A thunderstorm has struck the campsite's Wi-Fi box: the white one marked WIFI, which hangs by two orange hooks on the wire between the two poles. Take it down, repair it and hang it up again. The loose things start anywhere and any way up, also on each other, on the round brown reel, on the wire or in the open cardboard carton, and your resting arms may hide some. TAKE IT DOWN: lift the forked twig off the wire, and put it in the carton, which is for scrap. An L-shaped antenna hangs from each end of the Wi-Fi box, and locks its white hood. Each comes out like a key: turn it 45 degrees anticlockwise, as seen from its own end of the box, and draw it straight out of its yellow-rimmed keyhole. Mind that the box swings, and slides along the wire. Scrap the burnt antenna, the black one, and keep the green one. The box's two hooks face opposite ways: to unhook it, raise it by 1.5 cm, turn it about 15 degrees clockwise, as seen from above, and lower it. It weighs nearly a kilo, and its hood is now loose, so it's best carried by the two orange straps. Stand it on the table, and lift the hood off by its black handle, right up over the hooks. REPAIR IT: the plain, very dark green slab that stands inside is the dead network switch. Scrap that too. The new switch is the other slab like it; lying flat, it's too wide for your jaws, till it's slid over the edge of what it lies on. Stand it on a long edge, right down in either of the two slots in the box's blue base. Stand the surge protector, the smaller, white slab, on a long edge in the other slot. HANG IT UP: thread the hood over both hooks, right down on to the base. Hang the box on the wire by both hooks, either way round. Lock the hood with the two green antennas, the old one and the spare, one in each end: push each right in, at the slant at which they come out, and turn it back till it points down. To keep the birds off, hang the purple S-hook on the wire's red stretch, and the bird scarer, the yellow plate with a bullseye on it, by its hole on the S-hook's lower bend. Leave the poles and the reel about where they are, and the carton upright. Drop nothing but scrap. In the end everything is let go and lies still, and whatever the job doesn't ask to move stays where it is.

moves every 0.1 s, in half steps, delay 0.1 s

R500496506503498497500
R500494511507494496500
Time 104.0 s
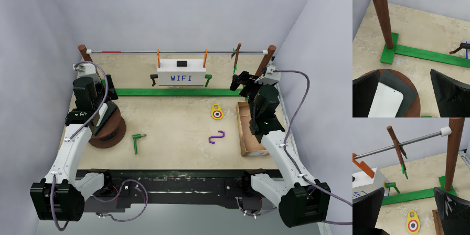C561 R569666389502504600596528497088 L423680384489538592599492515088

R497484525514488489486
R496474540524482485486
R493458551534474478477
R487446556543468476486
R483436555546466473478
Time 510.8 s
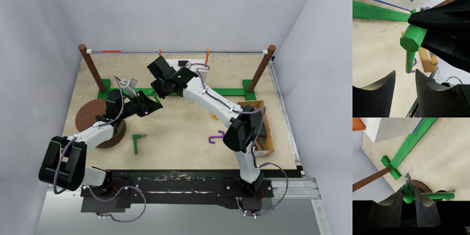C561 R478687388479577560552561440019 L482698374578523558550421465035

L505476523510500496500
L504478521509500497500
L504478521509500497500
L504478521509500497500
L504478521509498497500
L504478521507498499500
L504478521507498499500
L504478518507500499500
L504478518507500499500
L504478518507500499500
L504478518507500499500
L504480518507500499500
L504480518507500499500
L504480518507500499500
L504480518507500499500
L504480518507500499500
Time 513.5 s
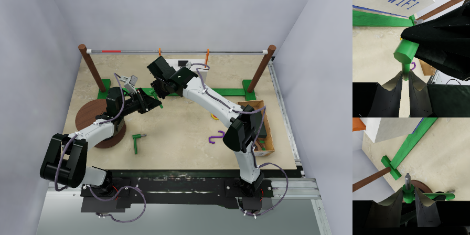C561 R478687388479577560552561440019 L483695377578520559549421462012

L500496503501500499489
L500498503
L499498501
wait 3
R499500499500500500521
R499500499500500500521
R499500499500500500520
hold
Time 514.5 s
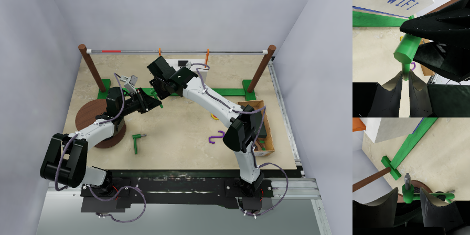C561 R478687388479577561552561440038 L483695377578520559549422462012

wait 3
R503494494
R504490490
R509474478
R512460466
R524446464506496494500
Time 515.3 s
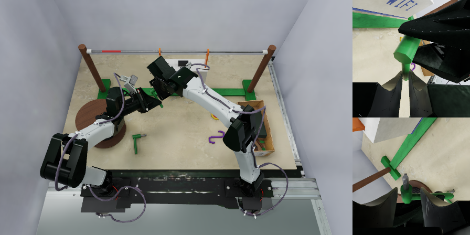C561 R478687387480578560552560439039 L483695377578519559549422461012

R535434464510496493500
R552434476517492483500 L494508506500504503490
R567440492526488475500 L488514511501508504490
R582456510532486464500 L471530528503520511490
R589476521535486456500 L454536544508530514490
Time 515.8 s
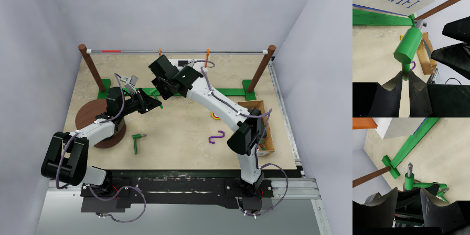C561 R484678384483574565559560447039 L482698378579522557548421462012

R566484520528488465500 L464520537511526514490
R563484528528490468500 L464528529512534516490
R563478531529490470500 L466534519511542517490
R562480527528490471500 L467534523510542516490
R566472528530490471500 L451546530508540517490
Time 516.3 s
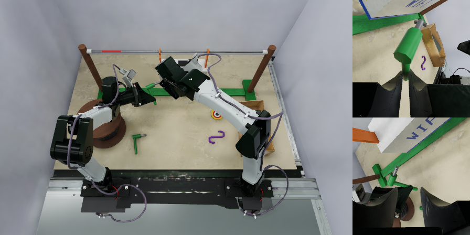C561 R494679387493568573574553459039 L473703389586526545548427451012

R566468531532490470500 L451552521507544519490
R560470528530490471500 L460544513505542514490
R564470530533490468500 L457548516504542516490
R569472531535488467500 L456552512500544514490
R559474527530492471500 L466540505498538510490
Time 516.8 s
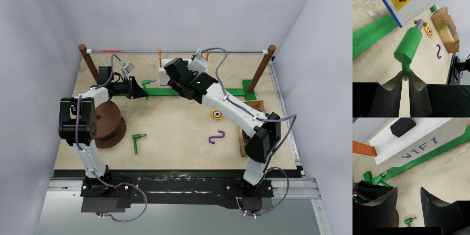C561 R504678391498557582585544472039 L464712400590534529544436437012

R564466533533490471500 L476532506496532507490
R567462536536490468500 L486522502491526503490
R578470536538488461500 L498504521493520498490
R583464537542488457500 L505496531493514496490
R578458539545486457500 L508494514490510493490
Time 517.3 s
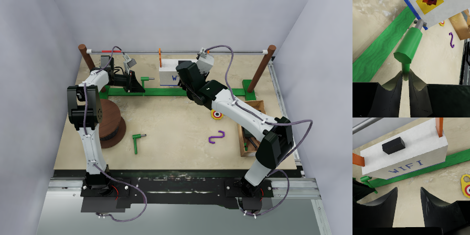C561 R516677396502544590594529484039 L460718410590540519541441430012

R575456539545484457500 L511490506490508493490
R571454540545484460500 L510488490490506493490
R563454540542486466500 L510488485492506491490
R544458532535486473500 L509488480492506491490
R526462530529484481500 L508488482492506491490
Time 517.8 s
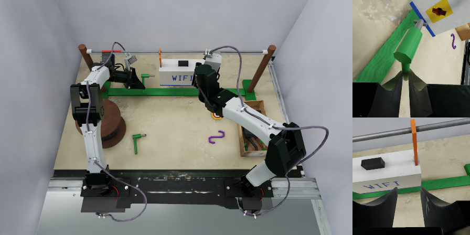C561 R530675403505526597599508493039 L460718413590540518540440431012

R515468527523486486500 L508488482493506493490
R511474523519488491500 L509488483493506493490
R508480520514488492500 L508490482495504491490
R507492516512490492500 L509490483495504491490
R504500516507490493500 L509490483495504491490
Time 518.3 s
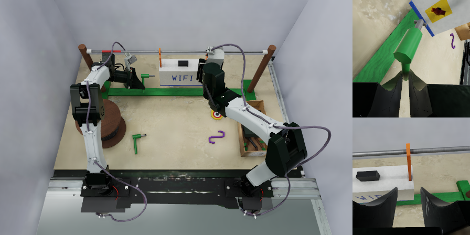C561 R533671407503516599600503497039 L460718413590540517540440431012

R501508518506492494500 L508490482493504493490
R497512520504492496500 L508490482492504491490
R497514517502492496500 L509490480492504491490
R496510510503494497500 L509490480492504491490
R497500506504494499500 L509490480492504491490
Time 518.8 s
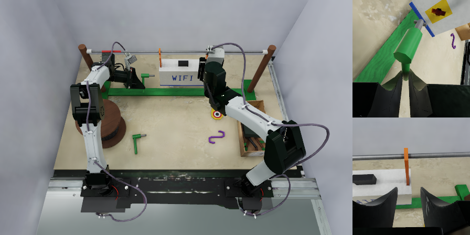C561 R533672410502516599600500497039 L460718413590540517540440431012

R496498504504494499500 L509490480492504491490
R496498504504494499500 L509490480492504491490
R496498504504494499500 L508492482493504493490
R496500504503494500500 L505494485494504494490
R496500504503494500500 L503496489
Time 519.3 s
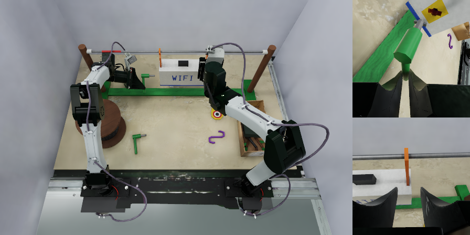C561 R533672410502515599600500497039 L461717412591538516538437432012

R496498504503494500500 L503498492
R496498504503494500500 L502498496
R496498504503494500500
R496500504503494500500
R496498504503494500500
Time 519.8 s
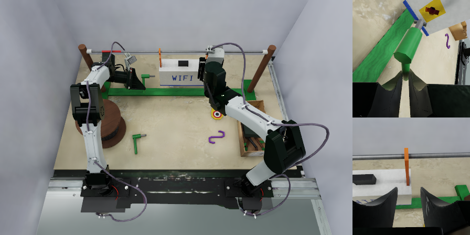C561 R533672410502515599600500498039 L461716411591538515537436432012

R497500503504496499500
R498498504
hold
hold
hold
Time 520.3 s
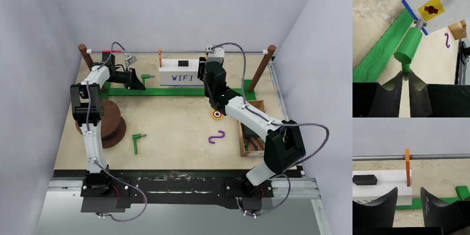C561 R533671410502515599600500498039 L461716411592537514536436432012

R499502501
R499504501
R500508500
R500510500
R500512500
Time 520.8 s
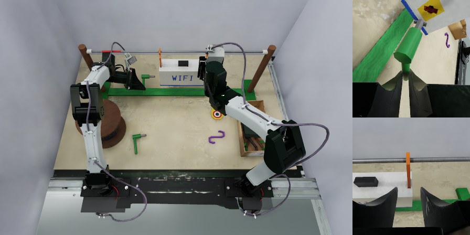C561 R533670410501513599600501499039 L461716411592537514536437432012

R501512499
R501514499
R501514499
R501514499
R501514499
R501514499
R501512499
R500508500
hold
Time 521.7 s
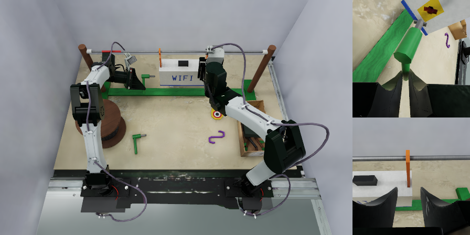C561 R533671410501514599600500499039 L461716411592537514536437432012

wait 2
R500502506 L503500500
R500502511 L504498502
R501506527 L510496502
R501504538499498501500 L516494502501498501490
R496494534 L514494503
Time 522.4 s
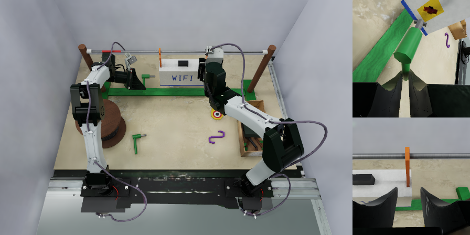C561 R534676413501516599600498499039 L462716411592537514536437431012

R494480534504498504500 L513494502
R491472528507498504500 L510494499
R492470530508498506500 L509494497
R494474528507498504500 L507494496
R495476524507500504500 L506494494500496503490
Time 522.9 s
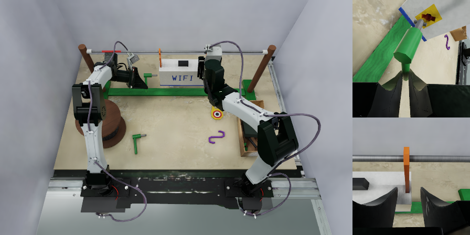C561 R534679418500518598600498500039 L465716412592536514536437431012

R494472522510500504500 L504494493500494503490
R492472521510500504500 L503494494500494503490
R495470518510500504500 L502486496501496504490
R495472515507500504500 L500478500504496504490
R495474513507500504500 L499476499506496506490
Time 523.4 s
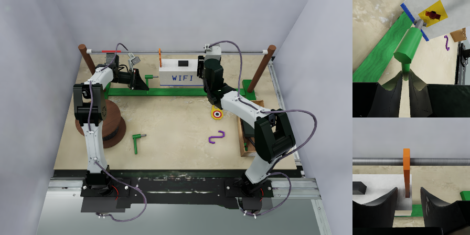C561 R533680420500517599600499500039 L466718411592536514536435433012

R497474511506500503500 L499476499506496506490
R496474510506500503500 L499478499506496506490
R497474508506500503500 L499478499506496506490
R497474508 L499478499506496506490
R497476508 L496478498506496506490
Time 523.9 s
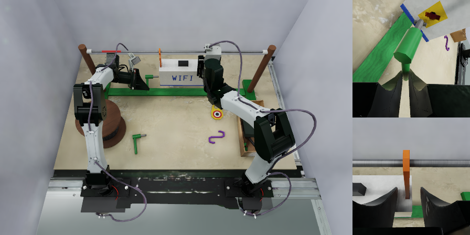C561 R533680420500516599600499500039 L466718412592536514536435433012

R496474507 L496478498506496506490
R496476507 L496478498506496506490
R496476507 L496478498506496506490
R497474506 L497478497506496506490
R497474506 L497478497506496506490
R497474506 L496480498504498504490
R497476506 L497484500504498504490
R497474506 L496488498503498506490
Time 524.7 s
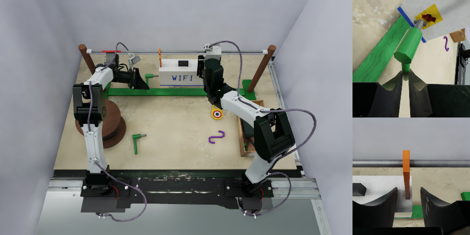C561 R533680421500516599600499500039 L466716411592536515536436432012

R497476506 L496488498503498506490
R497476506 L496488498503498506490
R497476506 L497488500503498506490
R497476506 L497488500503498506490
R497476506 L497488500504498504490
R497480506 L497488500504498504490
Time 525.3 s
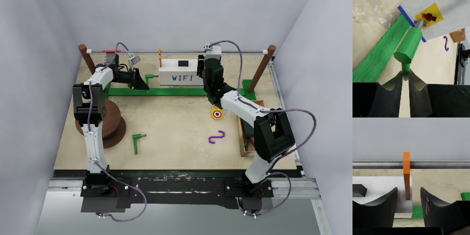C561 R533678421500515599600500500039 L466717411592536515536436433012

R498488504 L496488501504498504490
R500498500 L497488500504498504490
L497488500504498504490
L497488500504498504490
L497488500504498504490
L496488501504498504490
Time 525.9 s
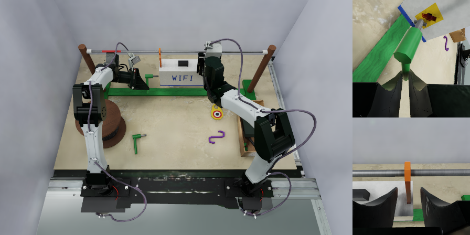C561 R533676422500514599600500500039 L466716411592536515536436432012

L497488500
R500502500499500499462 L497496500
R500504500499500499462 L499502499
R500504500499500499475 L499506499
R500502500499500501495 L499506499
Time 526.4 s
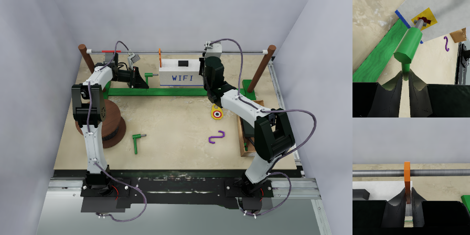C561 R533676422500514599600500500006 L465714412592537516537438431012

R500504500497500500495 L499506499
R499504499497500500495 L499506499
L499506499
L499506499
L499504499
L500504497
L500504497
L500504497
hold
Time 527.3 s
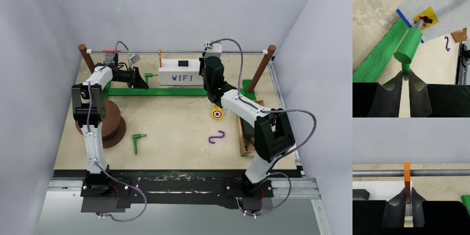C561 R533676422500514599600500500006 L465715411591538516538438432012

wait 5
L500496503
L500496503
L500494503501500499490
L500494506
L500494506
L501494504
L500494506
L501494504
L500494506
L500494506
L501494504
L501494504
L500494506
L500494506
L500494506
L500494506
L500494506
L500494506
L501494504
L501494504
L501494504
L500494506
L500494506
L501494504
L500494503
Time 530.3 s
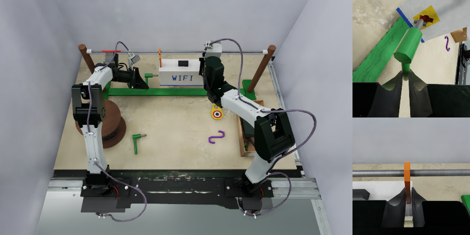C561 R533676422500514599600500500006 L465715411591538516538438432012

L500496503
L500496503
L500496503
L500496503
L504496502
L508496500501502499490
L514496498
L518496496501504499490
L523498495
L521498493499504499490
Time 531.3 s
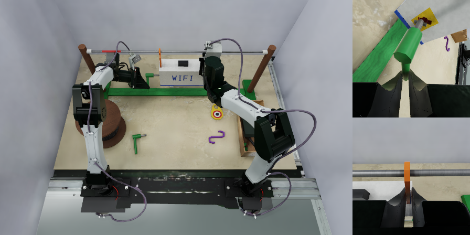C561 R533676422500514599600500500006 L467715411591538515537438431012

L521500496
L520502498
L516502499
L517502500499500501490
L500500500
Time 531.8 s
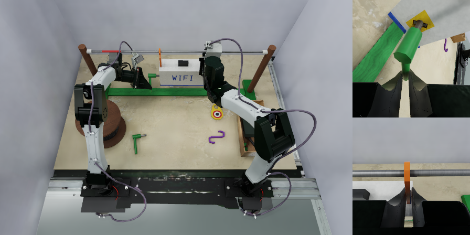C561 R533676422500514599600500500006 L470715411592537514536436432012

L500500500500500500490
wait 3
L499502501503500500490
L498502504507502502490
L500504506510504502490
L501506507516504502490
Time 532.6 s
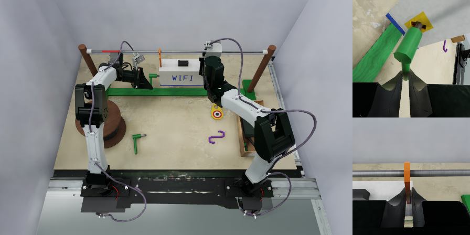C561 R533676422500514599600500500006 L470714410592537513536437431012

L501504507513504502490
L503504506510502502490
L503502503503502500490
L503502500499500499490
L504500499493498498490
L506498497490498498490
L507498496489498497490
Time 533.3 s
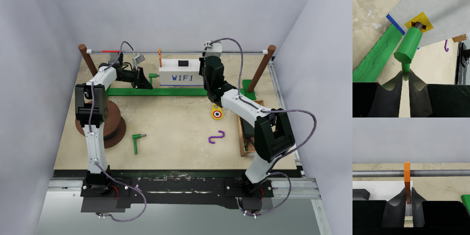C561 R533676422500514599600500500006 L470715411592537513536437431012

L509498497490498498490
L510500499497500500490
L511502503503502500490
L513502505507502502490
L514502506507502502490
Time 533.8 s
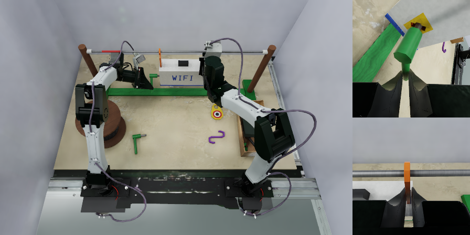C561 R533676422500514599600500500006 L471714410592537513536435433012

L514504506507502502490
L515502505
L511502503
L508502503
L506502503
